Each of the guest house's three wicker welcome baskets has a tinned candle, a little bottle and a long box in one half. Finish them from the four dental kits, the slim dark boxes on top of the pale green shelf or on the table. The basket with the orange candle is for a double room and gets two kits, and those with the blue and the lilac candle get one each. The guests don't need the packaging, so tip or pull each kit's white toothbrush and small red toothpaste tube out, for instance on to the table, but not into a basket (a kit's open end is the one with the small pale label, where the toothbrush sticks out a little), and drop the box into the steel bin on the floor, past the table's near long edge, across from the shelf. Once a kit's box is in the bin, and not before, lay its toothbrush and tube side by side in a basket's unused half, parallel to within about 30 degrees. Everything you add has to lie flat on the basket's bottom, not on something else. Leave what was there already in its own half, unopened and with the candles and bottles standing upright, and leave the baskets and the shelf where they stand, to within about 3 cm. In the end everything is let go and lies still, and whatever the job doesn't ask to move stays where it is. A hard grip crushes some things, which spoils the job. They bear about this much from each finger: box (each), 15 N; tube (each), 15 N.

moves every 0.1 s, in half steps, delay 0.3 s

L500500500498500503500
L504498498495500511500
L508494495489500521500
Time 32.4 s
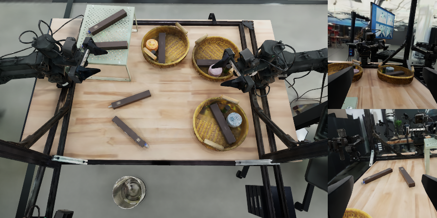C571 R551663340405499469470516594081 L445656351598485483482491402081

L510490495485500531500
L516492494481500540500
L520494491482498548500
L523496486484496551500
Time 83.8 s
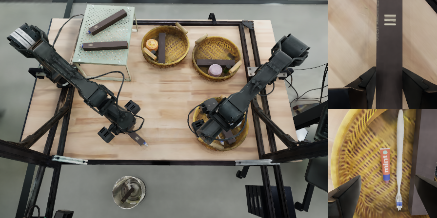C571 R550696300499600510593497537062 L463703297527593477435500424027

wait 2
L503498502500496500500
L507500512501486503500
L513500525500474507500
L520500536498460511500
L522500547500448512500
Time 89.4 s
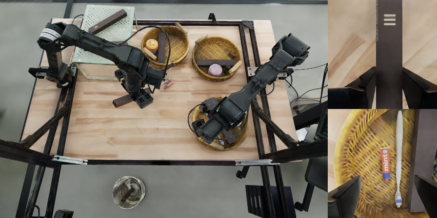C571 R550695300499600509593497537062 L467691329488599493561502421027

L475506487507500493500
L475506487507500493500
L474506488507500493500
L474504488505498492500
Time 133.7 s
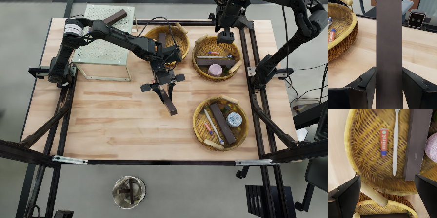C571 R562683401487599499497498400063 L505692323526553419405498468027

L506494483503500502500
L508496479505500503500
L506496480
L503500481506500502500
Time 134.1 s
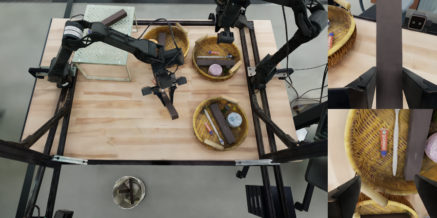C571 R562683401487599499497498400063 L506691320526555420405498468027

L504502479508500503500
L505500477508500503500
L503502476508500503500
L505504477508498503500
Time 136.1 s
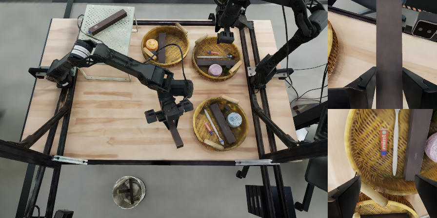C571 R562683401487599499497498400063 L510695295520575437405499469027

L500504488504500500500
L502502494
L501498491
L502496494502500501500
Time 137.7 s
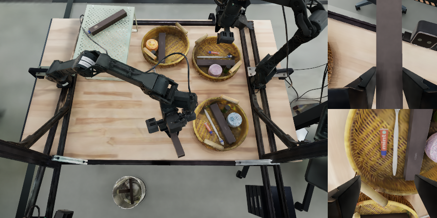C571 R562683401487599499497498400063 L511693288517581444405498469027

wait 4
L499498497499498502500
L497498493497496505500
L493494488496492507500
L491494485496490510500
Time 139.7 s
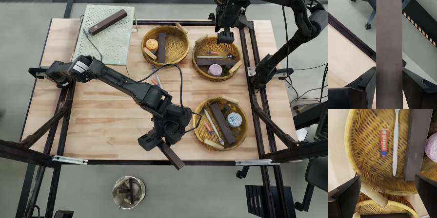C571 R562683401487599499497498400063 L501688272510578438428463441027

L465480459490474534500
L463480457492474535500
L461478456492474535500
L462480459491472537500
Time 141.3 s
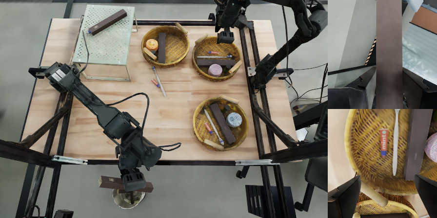C571 R562683401487599499497498400063 L468672241488568428542438434027

L454482475502480537500
L456482476502482537500
L457484478505482537500
L461484480506484532500
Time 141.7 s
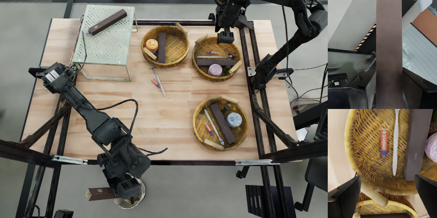C571 R562683401487599499497498400063 L460668235482565426567453442027

L462482481506484532500
L463486484505486529500
L466486486506486528500
L470488488505488525500
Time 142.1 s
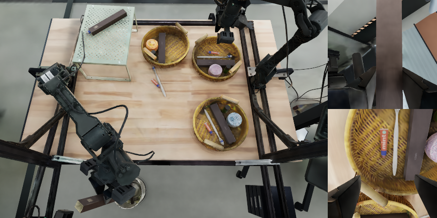C571 R562683401487599499497498400063 L452665231476563426582472450027

L471486489505490522500
L473490490504492519500
L478492493505492518500
L483494494505492515500
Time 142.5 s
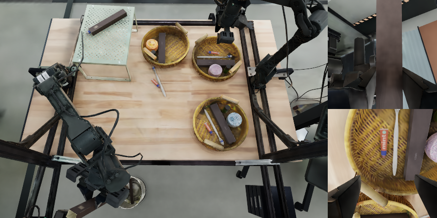C571 R562683401487599499497498400063 L446663228472561426589489457027

L486494496502494511500
L489496495502496508500
L494498498
L497498501
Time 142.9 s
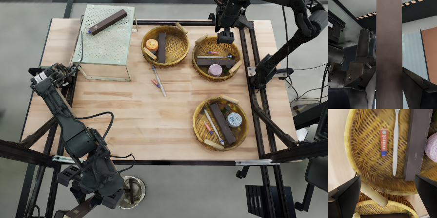C571 R562683401487599499497498400063 L442662227470561426592500462027

L500500500
hold
hold
hold
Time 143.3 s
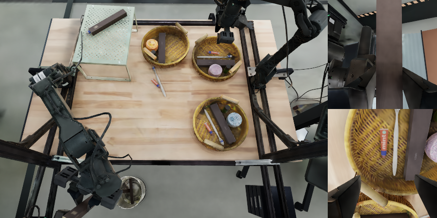C571 R562683401487599499497498400063 L441661226469560427593501462027

hold
R493500500500494500500
R475496498503480499500
R449490498506462499500
R420486492509444496500
R398486482510430495500
R380492469512418496500
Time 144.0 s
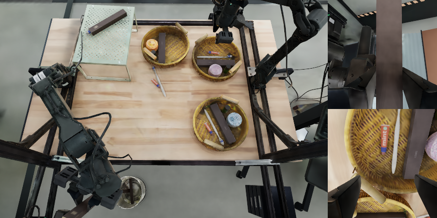C571 R557683401488599499510500400063 L441661226469560426593501462027

R368498451513408494500
R362504431515402495500
R362510407515400495500
R369520393515402495500
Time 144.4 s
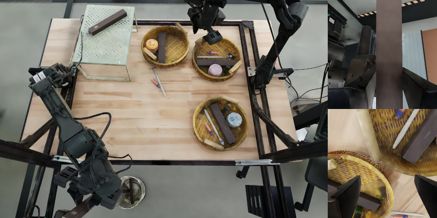C571 R534681395491600500561506421063 L441661226469560426593501462027

R384526381515406495500
R403528377515412495500
R424530381512422496500
R444528395509436496500
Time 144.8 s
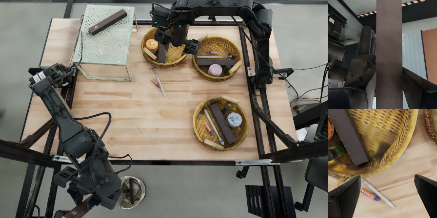C571 R505686371493600504599507486063 L441661226469560426593501462027

R464524418507452497500
R479514451506472499500
R492506483503490499500
hold
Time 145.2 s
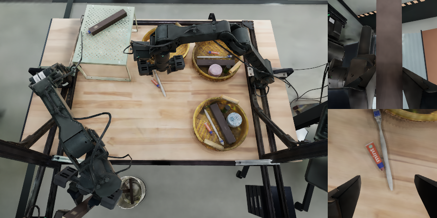C571 R495692353493600507596505526063 L441661226469560426593501462027

hold
hold
hold
hold
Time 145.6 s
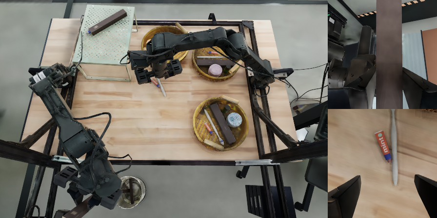C571 R494692351493599507595504530063 L441661226469560426593501462027

R504510498500498500469 L500500500500500500530
R508522495499496497469 L498498499499500502530
R508528495500496496480 L500500500500500500520
R508526495
R509528494500498496500
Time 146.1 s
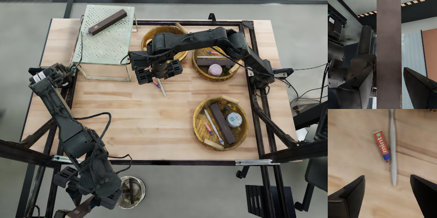C571 R495695351494600508595504531036 L441661226469560426593501462053

R509528494500498496500
R508526495500496496500
R507520497
R505518496
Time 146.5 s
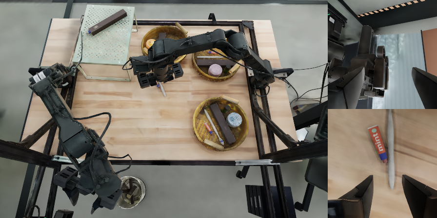C571 R497700350497600508595501532033 L441661226469560426593502462056

R505524496499498497500
R507528497
R507524497499498497500
R505526496
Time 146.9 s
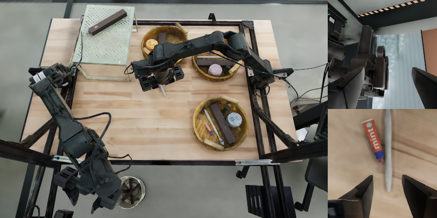C571 R499704349498600508594499534033 L441661226469560426593502462056

R502528497
R501522498
R501518498
R500518500
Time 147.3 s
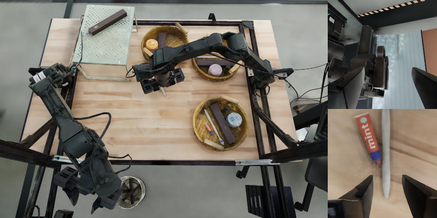C571 R500710349500600508594498535033 L441661226469560426593502462056

R500514500
R501508498
R499502497499498497468
R500500500501498498468
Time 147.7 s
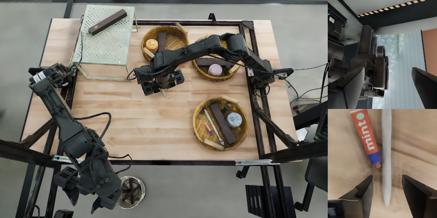C571 R500713349500600508594498535033 L441661226469560426593502462056

R498500499500500500480
R503502499500500500491
R500500500500500500491
R498502499500500500491
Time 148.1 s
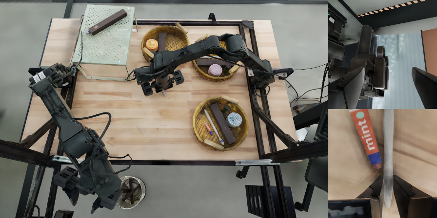C571 R500713348500600508593497536010 L441661226469560426593502462056

R500488500
R502476501
R502472501
R503474499
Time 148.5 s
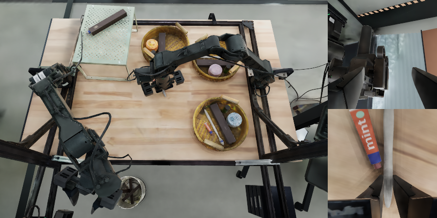C571 R500712348500600508593497536010 L441661226469560426593502462056

R503470499
R502468501
R502468501
R504468500
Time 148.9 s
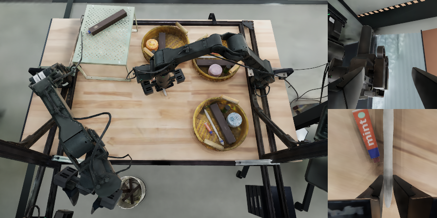C571 R500708348500600508593497536010 L441661226469560426593502462056

R503474502
R503474502
R504472500
R504468500
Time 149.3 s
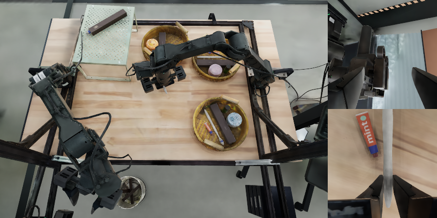C571 R501702348501600508593497536010 L441661226469560426593502462056

R503470502
R502472501
R503474499
R503480499
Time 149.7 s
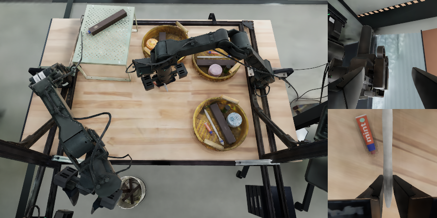C571 R502696348501600508593497536010 L441661226469560426593502462056

R502482501
R502484501
R502484501
R503484499
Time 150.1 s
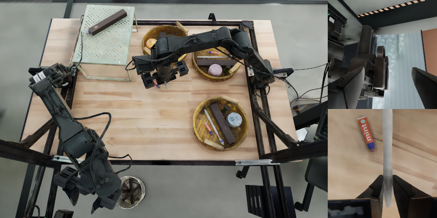C571 R502693348501600508593497536010 L441661226469560426593502462056

R502484501
R502486501
R502488501
R502488501
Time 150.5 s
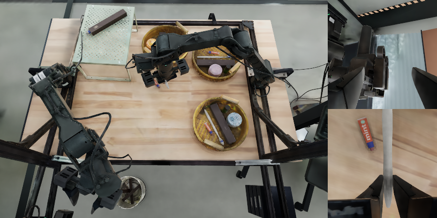C571 R503690348501600508593497536010 L441661226469560426593502462056

R502488501
R502488501
R502490501
R500488500
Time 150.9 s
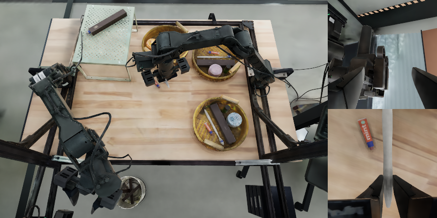C571 R503688348500600508593497536010 L441661226469560426593502462056

R500486500
R500486500
R501490503
R501494503
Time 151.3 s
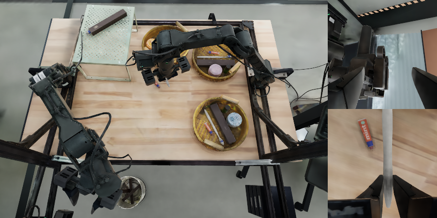C571 R503686348500600508593497536010 L441661226469560426593502462056

R500496500
hold
hold
hold
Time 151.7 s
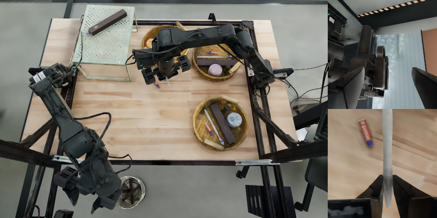C571 R504685348500600508593497536010 L441661226469560426593502462056

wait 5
R497500519499506502491
R491504573496522510491
R496508637495542516491
R506514680496554521491
R525512684498556522491
R538514657499548521491
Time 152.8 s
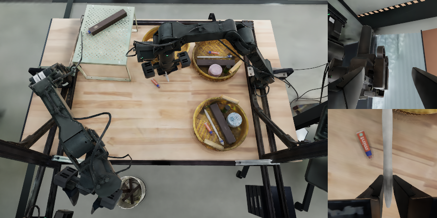C571 R503685362495600506598503522010 L441661226469560426593502462056

R531510603499532513491
R515504540500514504491
R503500507
hold
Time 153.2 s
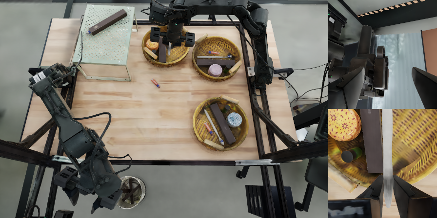C571 R509688394484598509598517488010 L441661226469560426593502462056

hold
hold
hold
R496522502500492500491
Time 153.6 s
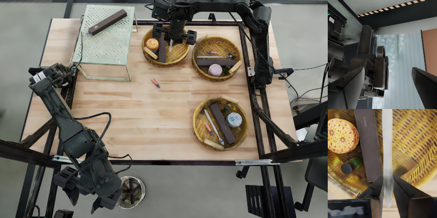C571 R509687394485598509598516487010 L441661226469560426593502462056

R492542505500484500491
R491560506500480500491
R492570505500480500491
R496568502500486500491
R496562502500494500491
R499548502
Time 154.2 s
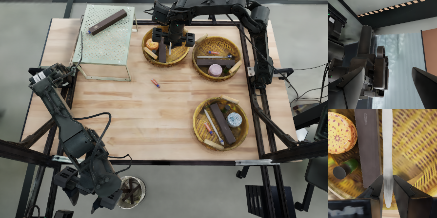C571 R508698394483598507599517499010 L441661226469560426593502462056

R500540500
R500526500
R501522498
R501512498500500500514
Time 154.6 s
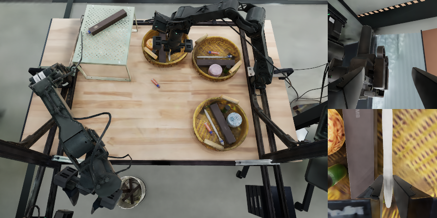C571 R508708395483598507599517502010 L441661226469560426593502462056

R500504500500500500506
hold
hold
hold
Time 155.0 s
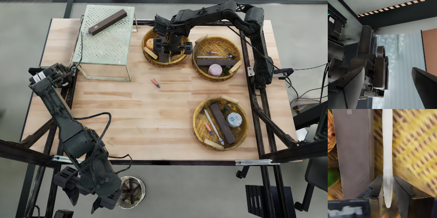C571 R508710395483598507598517502018 L441661226469560426593502462056

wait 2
R500490500
R500482500
R500462500
R500448500
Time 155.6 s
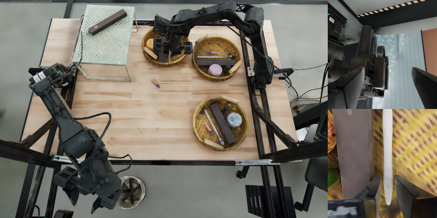C571 R508710395483598507599517502016 L441661226469560426593502462056

R498438499500500500527
R500436500500500500527
R500434500500500500517
R500434500
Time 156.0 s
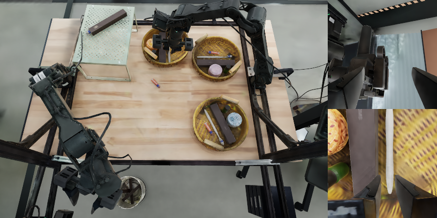C571 R508701395483598507599517502025 L441661226469560426593502462056

R498434499
R500434500
R500462500
R500488500
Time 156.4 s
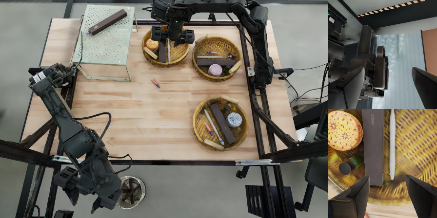C571 R507688395483598507599517502042 L441661226469560426593502462056

hold
hold
hold
R490504486504492500500
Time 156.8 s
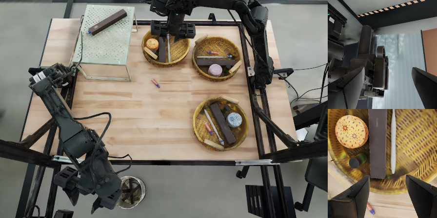C571 R507683395483598507599516502042 L441661226469560426593502462056

R467518448515472495500
R441532396527448491500
R429542358536432488500
R436542343540430490500
R454536359535440494500
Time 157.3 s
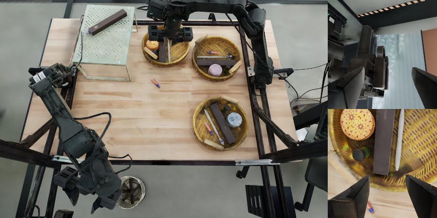C571 R501686385485598512597513521042 L441661226469560426593502462056

R474522403524460496500
R489508462510484499500
R498502496
R501502503
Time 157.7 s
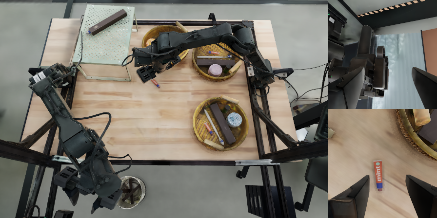C571 R491694357481594527579498561042 L441661226469560426593502462056

hold
hold
hold
hold
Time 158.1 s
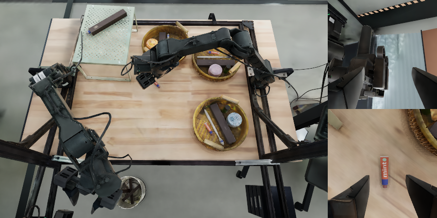C571 R491694357481594528579498561042 L441661226469560426593502462056

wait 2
R481502500504500505500
R438506496514498519500
R395510490523500534500
R377512481527502543500
R391508478525504542500
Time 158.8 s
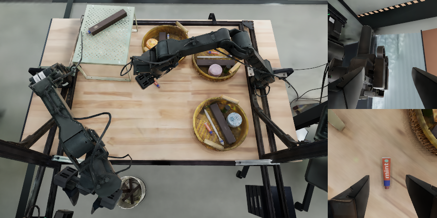C571 R486695357477592531579499561042 L441661226469560426593502462056

R430504484517504530500
R470502495507502512500
R493502500
hold
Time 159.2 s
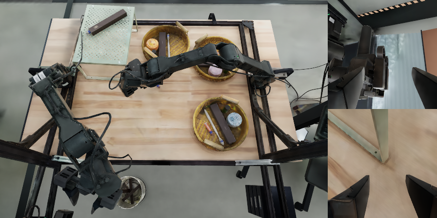C571 R466697353454576546578510562042 L441661226469560426593502462056

hold
hold
R508498510499500497500
R531486537495498485500
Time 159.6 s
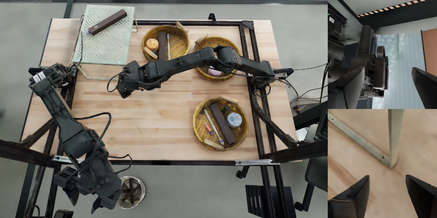C571 R465697353454576546578510561042 L441661226469560426593502462056

R565470565488496471500
R600454585480494461500
R630446590473492457500
R651440580468492458500
R659438559464494460500
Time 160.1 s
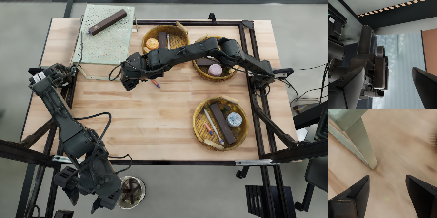C571 R476692364467586539578502562042 L441661226469560426593502462056

R649442538464498467500
R619452519470498476500
R575470505480498487500
R531488500492500495500
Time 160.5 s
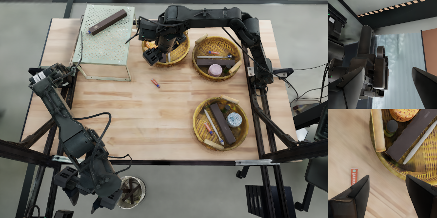C571 R506678377491598516576497565042 L441661226469560426593502462056

R507498500
hold
hold
hold
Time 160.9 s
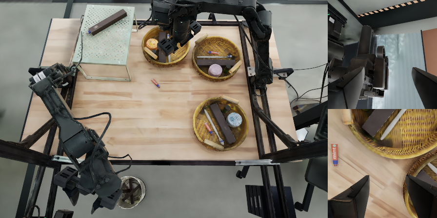C571 R516674378497600507576498565042 L441661226469560426593502462056

hold
L502502504
L506504506499502494500
L511504509499502490500
L512504510500504488500
L516508512500504486500
